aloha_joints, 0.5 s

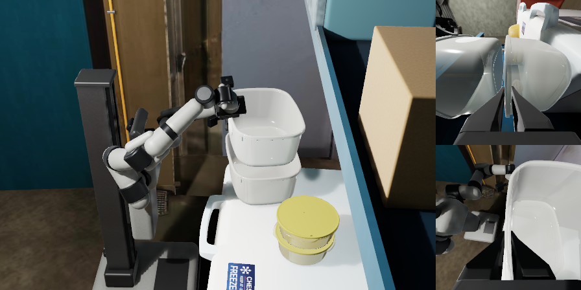R joints -120 51 -58 -80 55 36 -100, 380 -46 321, -5 65 -76, 99 15 6, 11. L joints 4 72 37 -133 23 -46 -35, 422 131 145, 30 -95 0, 0 0 -100, 13. Torso joints 280. Base. Camera 376 -1621 1264, -2 83 -56, 100 2 0
[0.074, 1.252, 0.647, -2.321, 0.406, -0.804, -0.611, 0.15, -2.102, 0.895, -1.005, -1.403, 0.968, 0.634, -1.737, 0.12, 0.280, 0.000, 0.000, 0.000]

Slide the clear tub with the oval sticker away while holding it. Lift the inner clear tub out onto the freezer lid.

[-0.239, 1.220, 0.230, -2.194, 0.173, -0.774, -0.481, 0.00, -2.120, 0.968, -1.003, -1.454, 0.975, 0.664, -1.736, 0.00, 0.280, 0.000, 0.000, 0.002]
